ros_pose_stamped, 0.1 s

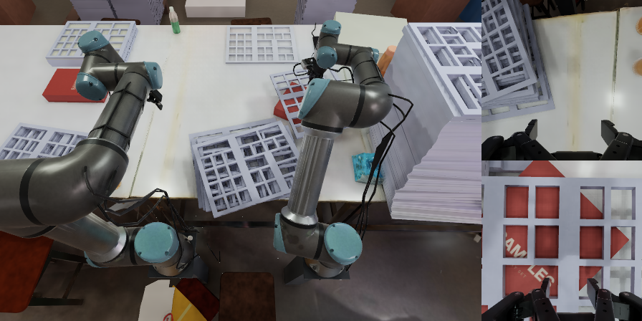R 781 -326 83, -1 0 -100, 97 25 -1, 55. L 490 378 244, 5 -23 -97, 2 97 -23, 87. Camera -171 19 984, 51 1 -86, 1 -100 -1
right_pose: {position: {x: 0.7806, y: -0.3255, z: 0.0833}, orientation: {x: -0.614, y: -0.789, z: 0.002, w: 0.003}}
right_gripper: {position: 0.0552}
left_pose: {position: {x: 0.4903, y: 0.3783, z: 0.2435}, orientation: {x: 0.005, y: 0.993, z: -0.114, w: 0.026}}
left_gripper: {position: 0.0869}

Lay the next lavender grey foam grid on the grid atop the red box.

right_pose: {position: {x: 0.7415, y: -0.2469, z: 0.1011}, orientation: {x: -0.515, y: -0.857, z: 0.002, w: 0.003}}
right_gripper: {position: 0.0556}
left_pose: {position: {x: 0.4902, y: 0.3782, z: 0.2434}, orientation: {x: 0.005, y: 0.993, z: -0.114, w: 0.026}}
left_gripper: {position: 0.0872}
